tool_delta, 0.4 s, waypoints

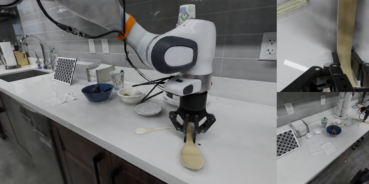R 147 323 425, -2 100 -1, 97 1 -23, 23. Camera 339, -2 35 94, 100 5 0

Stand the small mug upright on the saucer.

R510508500499501499522
